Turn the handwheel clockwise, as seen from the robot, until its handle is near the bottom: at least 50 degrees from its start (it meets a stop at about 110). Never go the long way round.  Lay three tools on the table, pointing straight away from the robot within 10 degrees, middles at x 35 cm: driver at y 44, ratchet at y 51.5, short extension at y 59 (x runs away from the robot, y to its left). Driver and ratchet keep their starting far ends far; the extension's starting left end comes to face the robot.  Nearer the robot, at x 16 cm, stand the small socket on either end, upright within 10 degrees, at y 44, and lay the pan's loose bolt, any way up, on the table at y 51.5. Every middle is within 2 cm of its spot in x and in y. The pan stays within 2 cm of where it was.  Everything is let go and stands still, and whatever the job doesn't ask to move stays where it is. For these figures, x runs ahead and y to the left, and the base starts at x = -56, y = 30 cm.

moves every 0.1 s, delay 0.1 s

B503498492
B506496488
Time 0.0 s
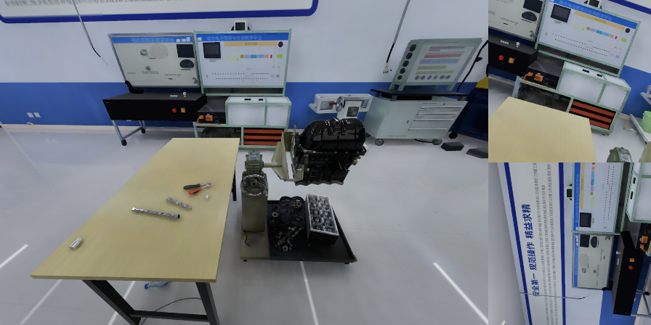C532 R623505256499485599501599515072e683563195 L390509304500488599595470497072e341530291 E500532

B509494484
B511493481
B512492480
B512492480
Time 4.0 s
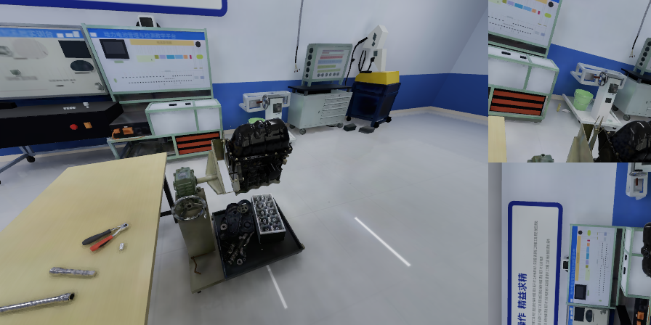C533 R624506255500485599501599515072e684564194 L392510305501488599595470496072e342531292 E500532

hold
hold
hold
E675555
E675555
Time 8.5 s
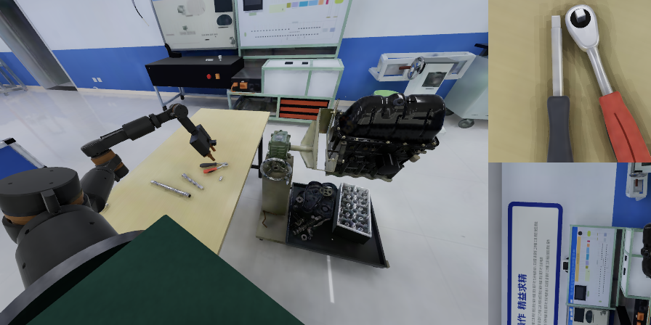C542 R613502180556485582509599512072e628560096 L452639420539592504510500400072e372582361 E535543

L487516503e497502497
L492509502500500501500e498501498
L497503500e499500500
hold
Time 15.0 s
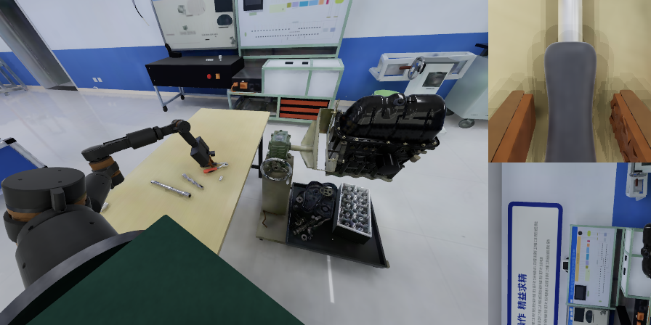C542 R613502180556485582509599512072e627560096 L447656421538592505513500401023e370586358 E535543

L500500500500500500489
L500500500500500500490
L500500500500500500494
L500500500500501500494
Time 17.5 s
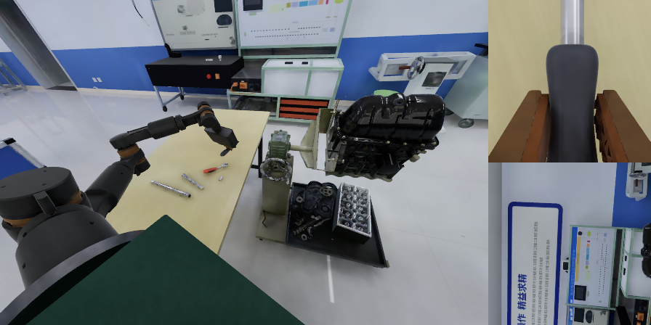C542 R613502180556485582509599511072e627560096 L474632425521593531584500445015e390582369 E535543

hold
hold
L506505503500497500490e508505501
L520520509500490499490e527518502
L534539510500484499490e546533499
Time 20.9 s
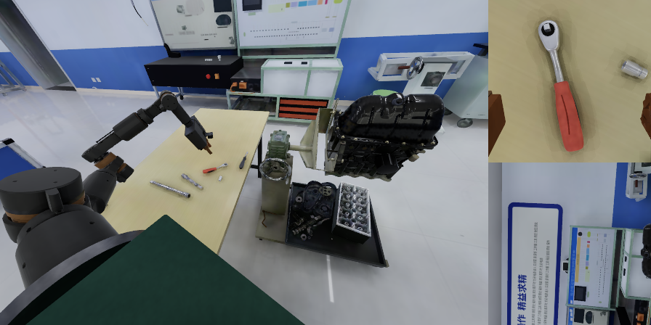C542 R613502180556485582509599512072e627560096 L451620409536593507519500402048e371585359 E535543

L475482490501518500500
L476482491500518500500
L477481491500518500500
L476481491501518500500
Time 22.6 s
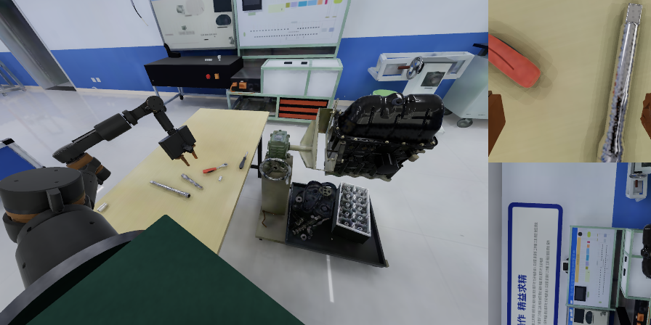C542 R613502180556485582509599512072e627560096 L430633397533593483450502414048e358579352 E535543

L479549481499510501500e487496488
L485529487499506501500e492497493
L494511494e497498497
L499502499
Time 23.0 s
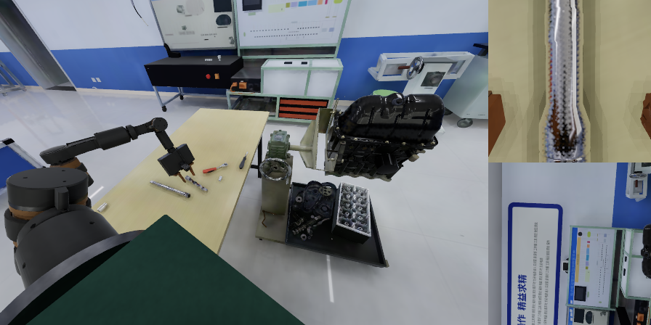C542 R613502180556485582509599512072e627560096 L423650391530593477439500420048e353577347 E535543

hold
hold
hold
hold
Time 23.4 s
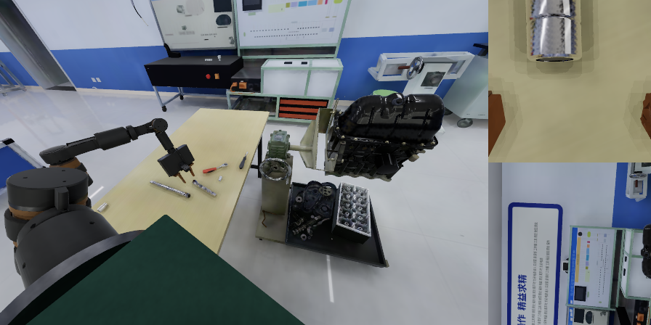C542 R613502180556485582509599512072e627560096 L422650390529593477439500421048e353577347 E535543

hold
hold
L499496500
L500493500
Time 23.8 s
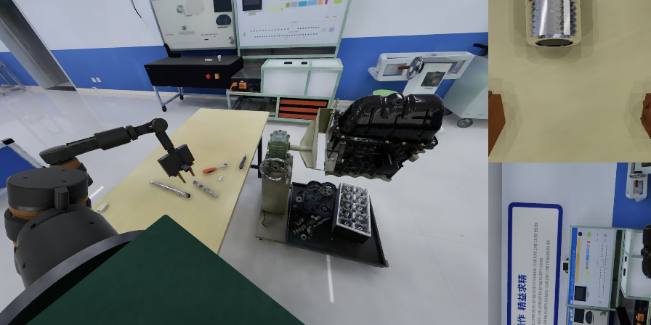C542 R613502180556485582509599512072e627560096 L422650390529593477439500421048e353577347 E535543

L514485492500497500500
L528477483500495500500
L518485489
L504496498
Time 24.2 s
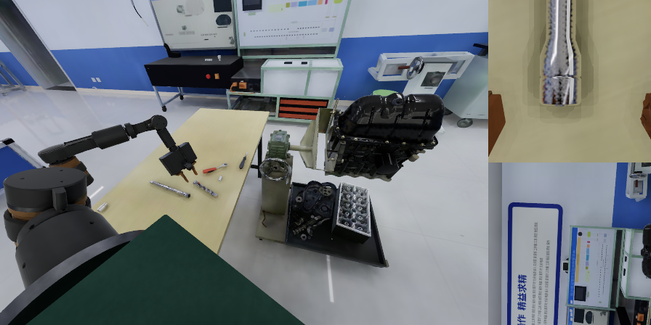C542 R613502180556485582509599512072e627560096 L429644386531593478442499418048e353577347 E535543

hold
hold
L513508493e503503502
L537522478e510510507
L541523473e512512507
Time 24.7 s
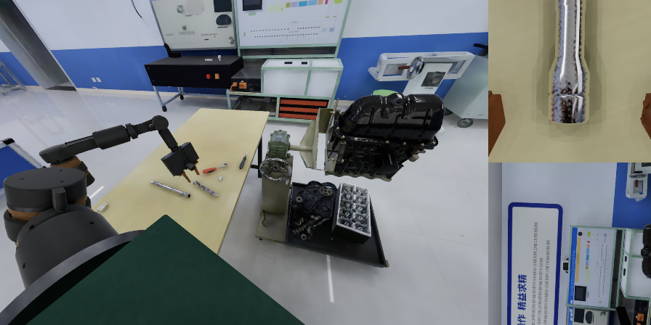C542 R613502180556485582509599512072e627560096 L434645384531593479443500418048e354577348 E535543

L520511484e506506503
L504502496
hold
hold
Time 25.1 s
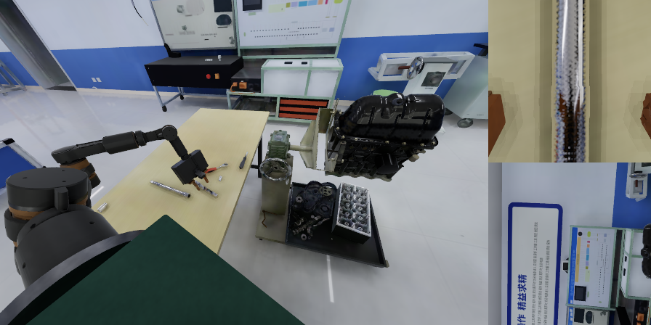C542 R613502180556485582509599512072e627560096 L442650378531593478442500418048e357580350 E535543

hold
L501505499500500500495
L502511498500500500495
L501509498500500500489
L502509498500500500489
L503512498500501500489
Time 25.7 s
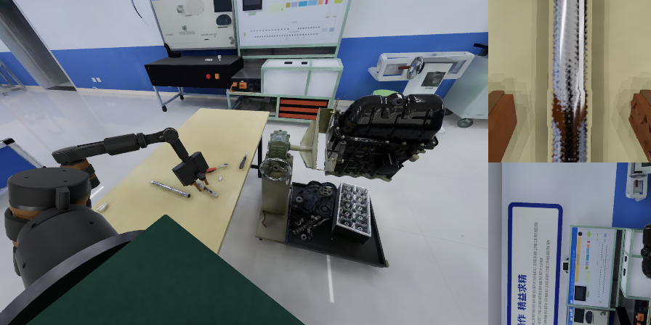C542 R613502180556485582509599512072e627560096 L443653378531593478443500418038e357581350 E535543

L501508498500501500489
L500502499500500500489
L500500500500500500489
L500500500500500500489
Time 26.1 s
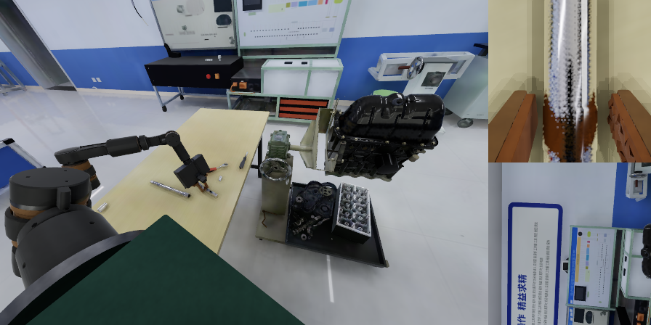C542 R613502180556485582509599512072e627560096 L443656377531593478442500418023e358581350 E535543

L500500500500500500489
L500500500500500500491
L500500500500500500495
L500500500500500500495
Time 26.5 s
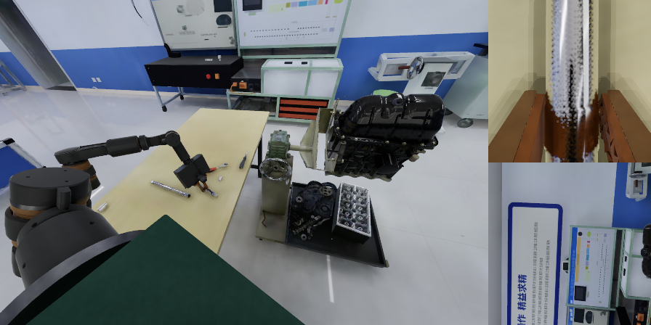C542 R613502180556485582509599512072e627560096 L443656377531593478442500418018e358581350 E535543

L501500500500500500495
L500486500500500500505
L500473500
L503477508501492499500
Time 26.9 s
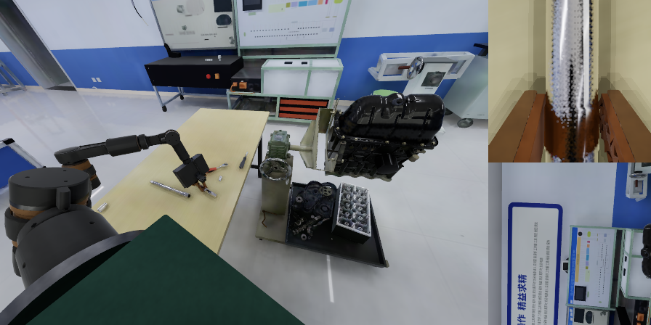C542 R613502180556485582509599512072e627560096 L443653377530593477442499419018e357581350 E535543

L504485516501483499500
L503489517500481500500
L503489516500482500500
L503489516500482500500
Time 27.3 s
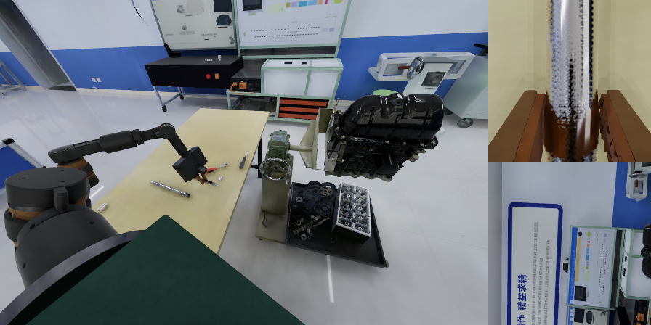C542 R613502180556485582509599512072e627560096 L444647382535593485463499407018e356579349 E535543

L503489516500482500500
L504488516501482500500
L504489517501482500500
L503489516500482500500
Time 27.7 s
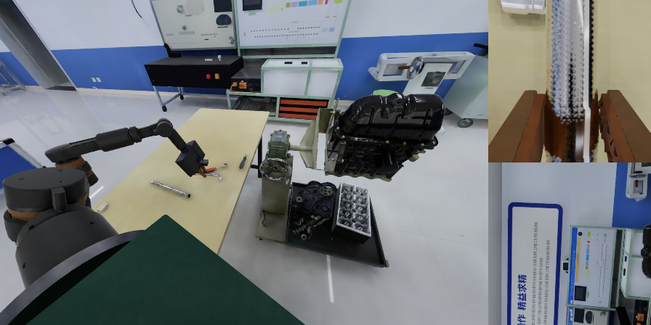C542 R613502180556485582509599512072e627560096 L446642390537593496491499400018e355578349 E535543

L503488516500482500500
L504488516500482500500
L504489516500482499500
L504489516501482499500
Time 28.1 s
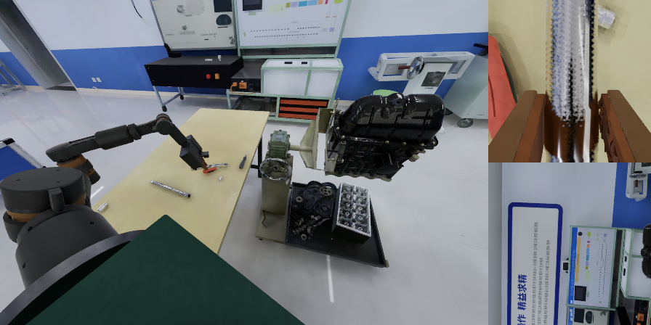C542 R613502180556485582509599512072e627560096 L447637397536593507520499402018e356577350 E535543

L503489516501481500500
L503488516500482500500
L504488516500482500500
L505488516501482500500
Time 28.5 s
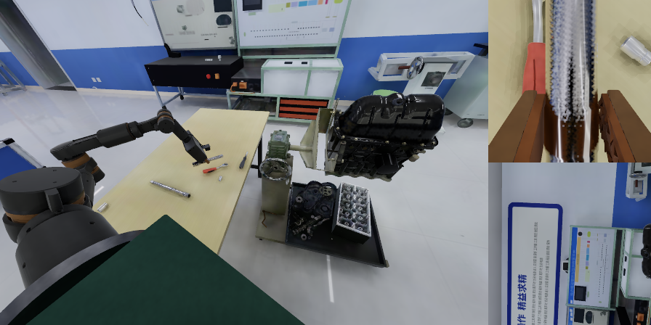C542 R613502180556485582509599512072e627560096 L448633404532593517548499412018e359577352 E535543

L504488516501482500500
L504488516500482500500
L505488516500482499500
L504493509500490499500
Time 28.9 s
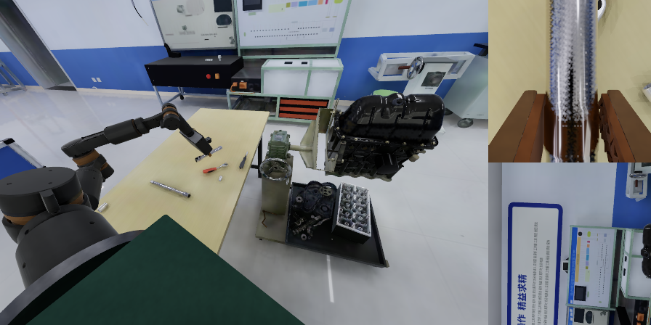C542 R613502180556485582509599512072e627560096 L449628411526593526571500430018e363577356 E535543

L502498502
hold
hold
hold
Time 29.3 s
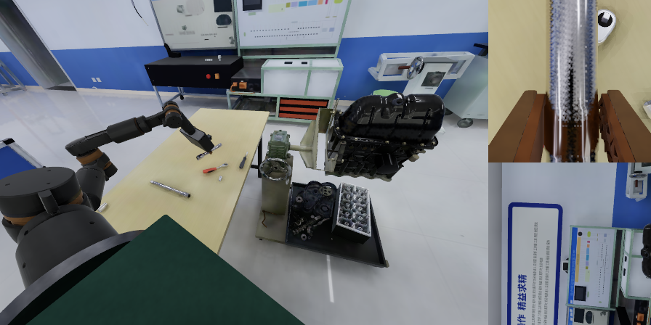C542 R613502180556485582509599512072e627560096 L449627413525593527575500434018e366578358 E535543

hold
L502505506500497500500e504502502
L505521521499489500500e514507507
L508540536498480499500e525512512
L509554542498476500500e533517514
L508556539500477501500e535518513
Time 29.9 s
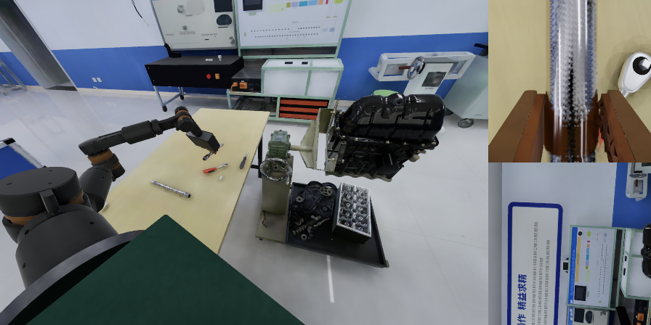C542 R613502180556485582509599512072e627560096 L452638425519593531588498452018e372581361 E535543

L506548530501481501500e531516509
L503531517501488501500e520511505
L502512505501496501500e508504502
L500502501
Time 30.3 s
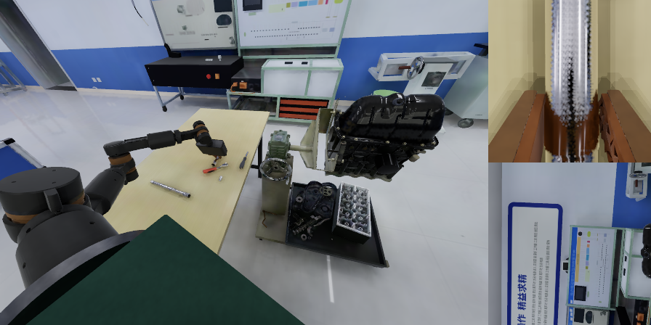C542 R613502180556485582509599511072e627560096 L453656436510593536597500474018e383587365 E535543

hold
hold
hold
L500499500500500500519
L500498500500500500519
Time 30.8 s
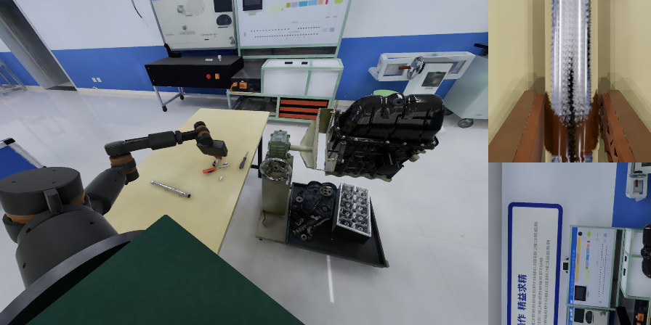C542 R613502180556485582509599511072e627560096 L454656436510593536597500474021e384587365 E535543

L500486500500500500511
L500474500
L497475493500509499500
L493482484500517499500
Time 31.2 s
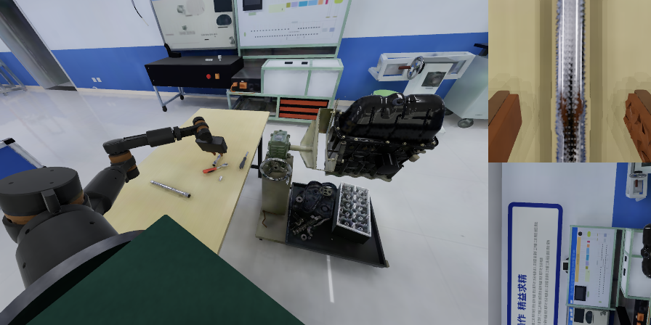C542 R613502180556485582509599511072e627560096 L454649435511593536596500471036e382585365 E535543

L489485481500517500500
L489485481500518500500
L490485481500518500500
L490485481500518500500
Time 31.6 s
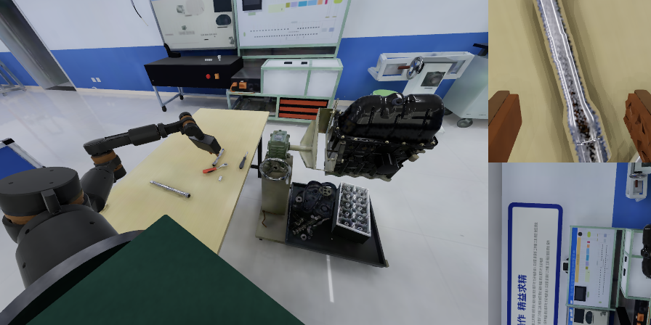C542 R613502180556485582509599512072e627560096 L450642427521593531584500445036e372581361 E535543

L490485480500518500500
L489485481500518500500
L493491490500510500500
L498497499
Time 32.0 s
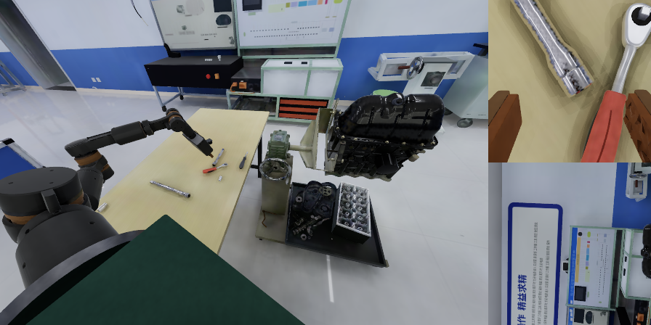C542 R613502180556485582509599512072e627560096 L447636419528593525567500425036e364578356 E535543

hold
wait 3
L500504497501502500500e498498499
L502514491501508501500e495494497
L501524485500514501500e493490497
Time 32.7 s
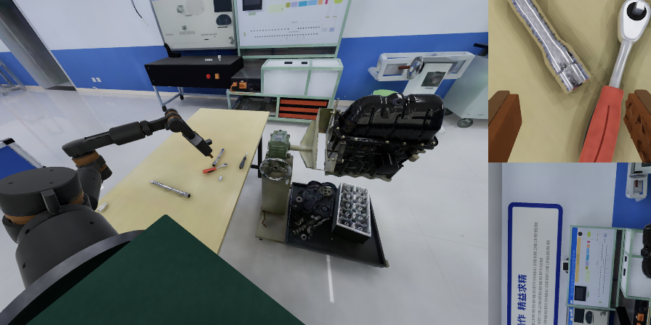C542 R613502180556485582509599512072e627560096 L447638418529593524564500423036e363577356 E535543

L499530481500516500500e491488495
L496528482500513500500e492490495
L496519487499508500500e495494497
L498506496e498498499
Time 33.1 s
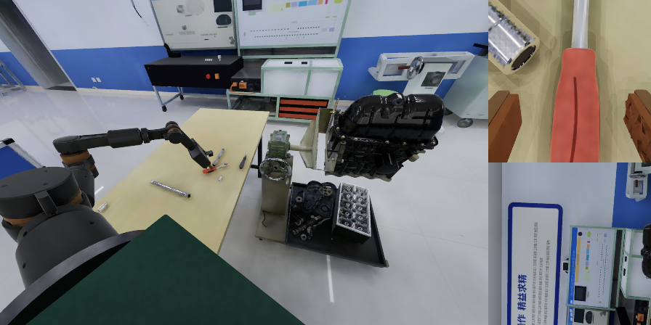C542 R613502180556485582509599512072e627560096 L447649410533593517546500411036e360573354 E535543

hold
hold
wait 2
L500506500500501500495
L500511500500501500495
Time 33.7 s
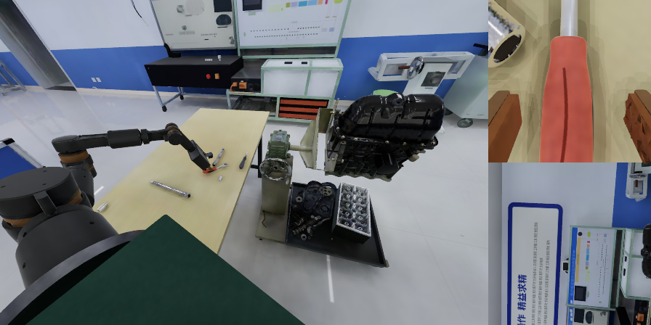C542 R613502180556485582509599512072e627560096 L447650410534593517544500410035e359573354 E535543

L500508500500501500491
L500509501500501500491
L500513501500501500491
L499509500500501501491
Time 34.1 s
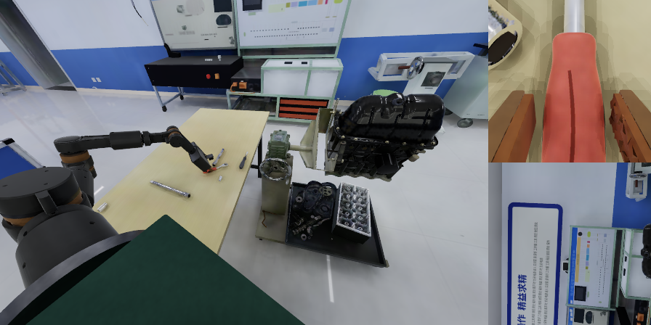C542 R613502180556485582509599512072e627560096 L447654410535592516543500410024e360574354 E535543

L499503500500500501491
L500501500500500500495
L500500500500500500495
L499501499500500500495
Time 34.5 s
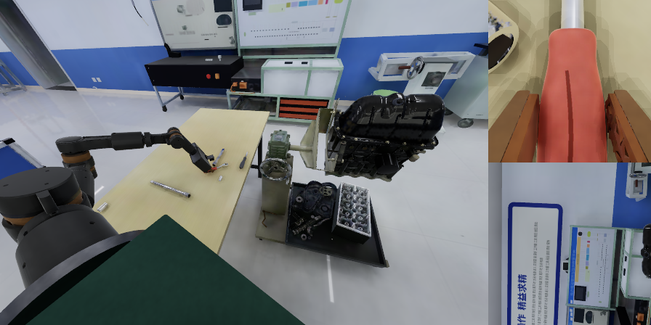C542 R613502180556485582509599512072e627560096 L447655411535592517543500410022e360574354 E535543

L499501499500500500505
hold
L500487500
L500474500
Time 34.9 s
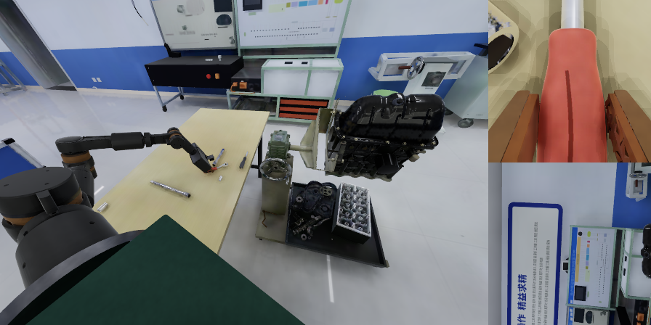C542 R613502180556485582509599512072e627560096 L447655410534593516542500409022e360574354 E535543

L505479504500492500500
L509488508500483500500
L510491507500482500500
L510491506500482499500
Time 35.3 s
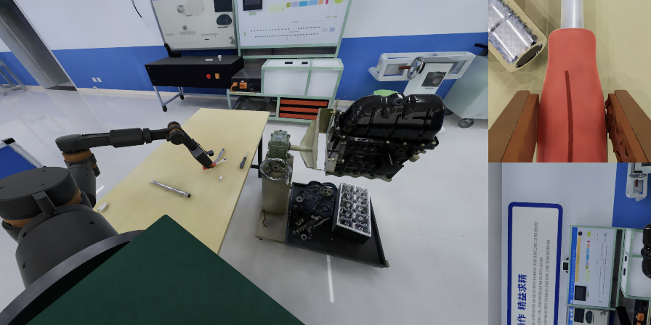C542 R613502180556485582509599512072e627560096 L448648412530593521558499418022e361573356 E535543

L510492507501482499500
L511492507501482500500
L510491507500482500500
L510492506500483500500
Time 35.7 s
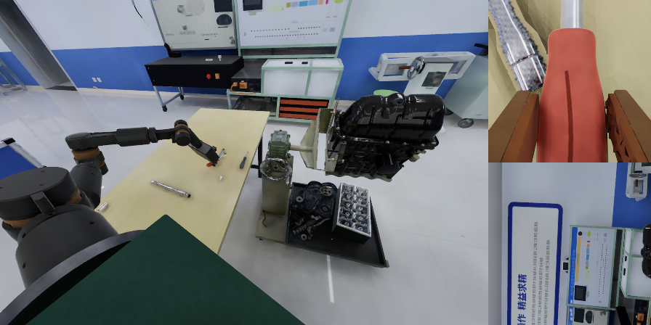C542 R613502180556485582509599512072e627560096 L452645415523593529579500438022e366574359 E535543

L507495504500491500500
L503498501
hold
hold
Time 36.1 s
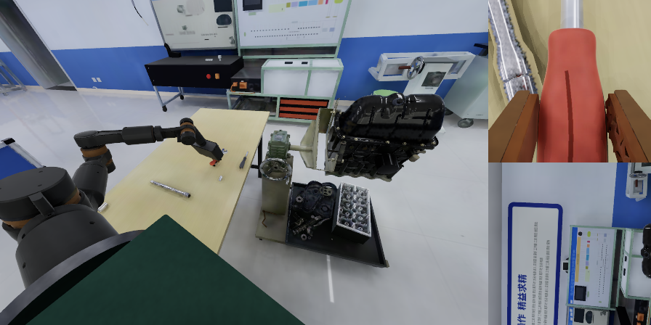C542 R613502180556485582509599512072e628560096 L455643416520593531585499447022e371574362 E535543

hold
L505503505500497500500e507503504
L516512515500491500500e523510511
L528521523500486500500e540517517
L535527522500484500500e549522517
L534526515500485500500e547522512
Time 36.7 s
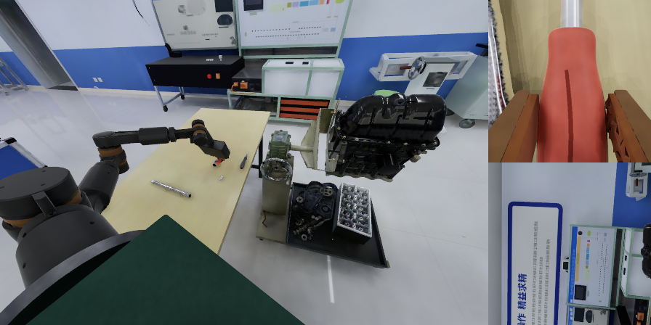C542 R613502180556485582509599511072e627560096 L462649424514593535593500463022e381578366 E535543

L524519507500490500500e533515507
L510508501500497500500e513506502
L502502500
hold
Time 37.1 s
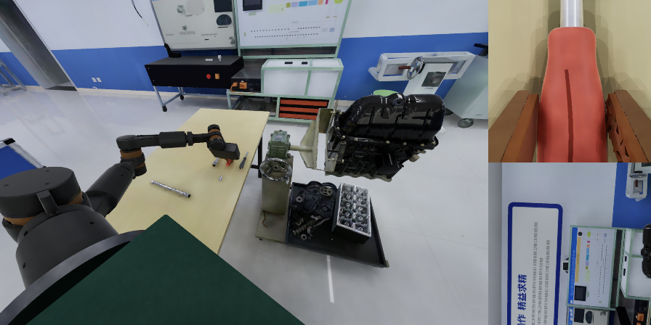C542 R613502180556485582509599511072e627560096 L471655427510593536596500474022e393584369 E535543

hold
hold
hold
L500499500500500500519
L500498500500500500519
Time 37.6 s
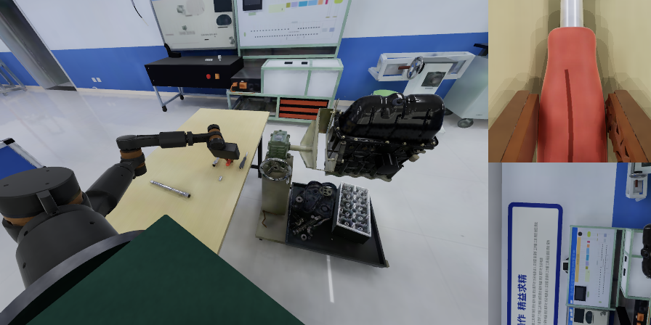C542 R613502180556485582509599511072e627560096 L471655427510593536597500474026e393584369 E535543

L500486500500500500512
L500474500
L499477494492499501500
L496486487484498503500
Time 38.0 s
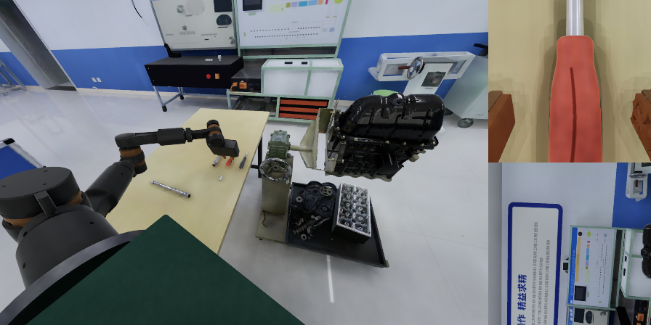C542 R613502180556485582509599511072e627560096 L469650426509594533597500474041e393582370 E535543

L496487487483498503500
L496487486483499503500
L496487486483499504500
L497487487482498504500
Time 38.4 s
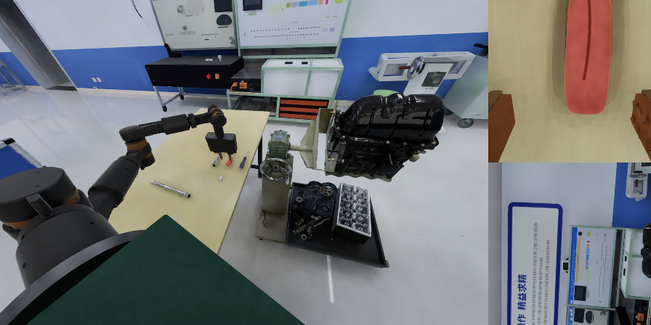C542 R613502180556485582509599511072e627560096 L466645420502600507597499477041e400577373 E535543

L497487486482498503500
L497488485483498503500
L499493493491499502500
L502497500
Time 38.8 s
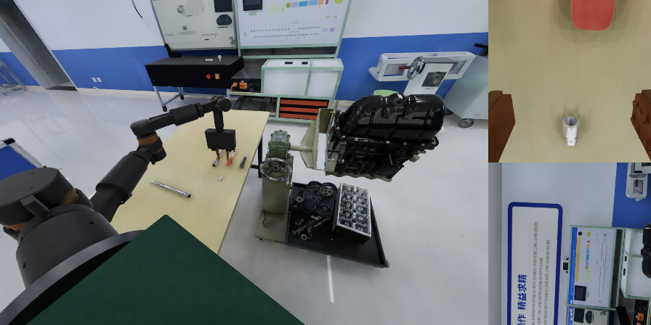C542 R613502180556485582509599511072e627560096 L465640414497598481598499480041e410573374 E535543

hold
hold
hold
L495513480490501503500e506507499
L487533445473502507500e518520497
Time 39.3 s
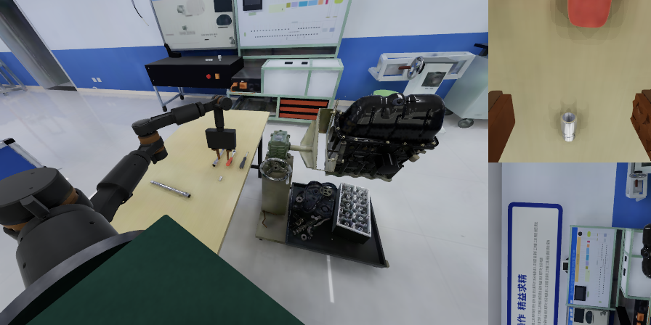C542 R613502180556485582509599511072e627560096 L464641412496597478598499479041e412574374 E535543

L488532440471501507500e519523495
L495515471487500503500e509512497
L500503495
hold
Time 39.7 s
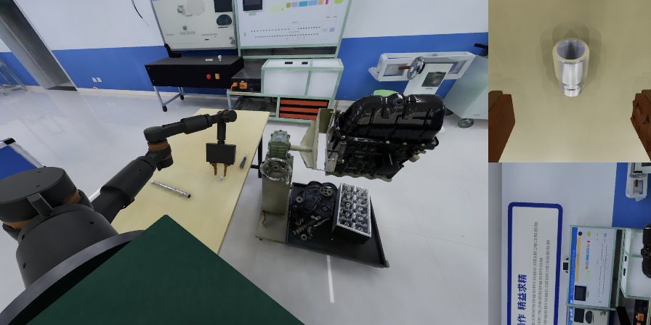C542 R613502180556485582509599511072e627560096 L461651395489587451597500478041e417580373 E535543

hold
hold
L500506499500500500495
L499511498500499500495
L499508498500499500491
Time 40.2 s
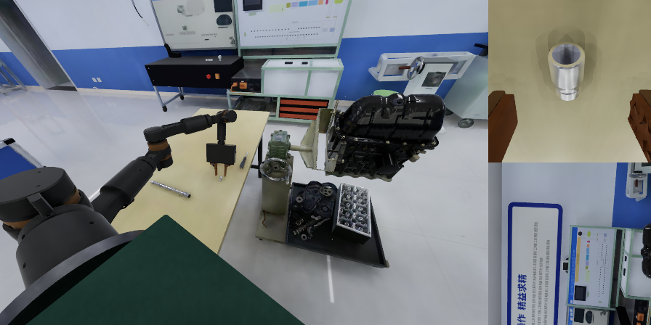C542 R613502180556485582509599511072e627560096 L461652395489587451598499478039e417580373 E535543

L499509498500500500491
L499512498500499500491
L499509498500499500491
L500503499500500500491
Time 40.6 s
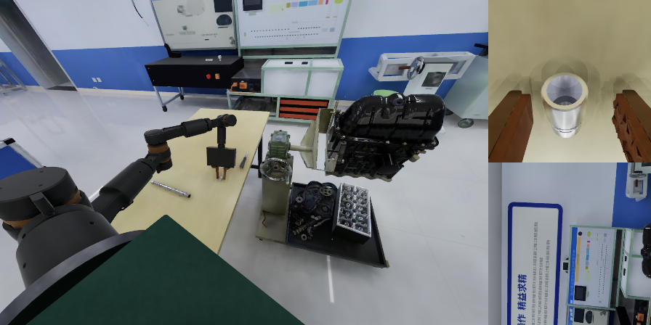C542 R613502180556485582509599511072e627560096 L461656394490587451598499479026e417582373 E535543

L500500500500500500491
L500500500500500500491
L500500500500501500491
L500500500500500500493
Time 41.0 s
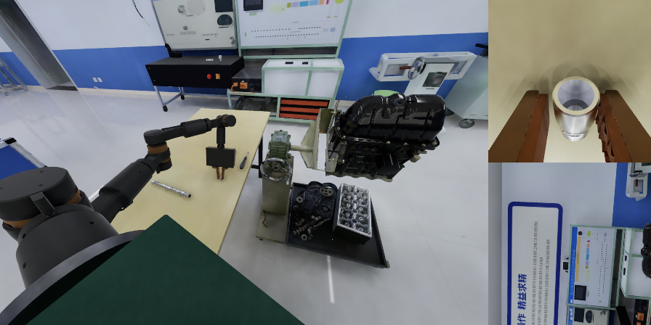C542 R613502180556485582509599511072e627560096 L460656394490587451598500480015e416582373 E535543

L501500500500500500494
L500501500500500500495
L500500500500500500495
L500486500500500500505
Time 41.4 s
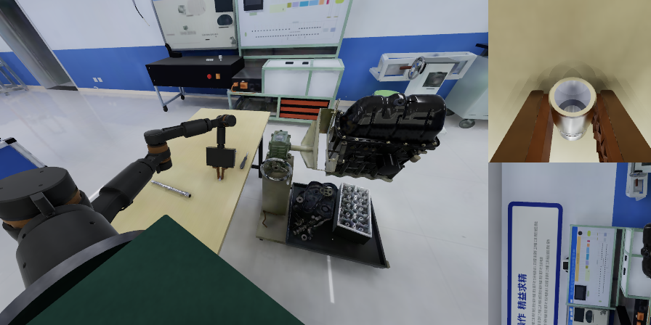C542 R613502180556485582509599511072e627560096 L460656394490587451598500479013e416582373 E535543

L500473500
L503481499508499500500
L505493498517497500500
L504495496518497499500
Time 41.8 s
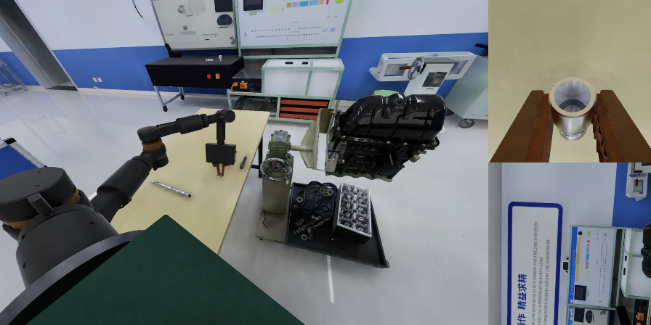C542 R613502180556485582509599511072e627560096 L462649393490591459598502481013e411579373 E535543

L504495496518497499500
L504495496518497499500
L504495497518497500500
L504495497518497500500
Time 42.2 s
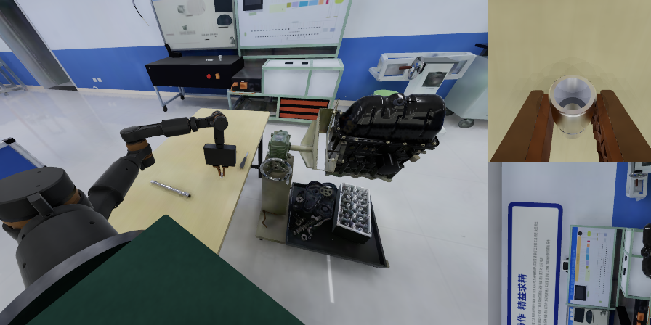C542 R613502180556485582509599512072e627560096 L464647392493599486599506488013e399578372 E535543

L505495496518497499500
L505495496518497500500
L505495495518498500500
L505496495518497499500
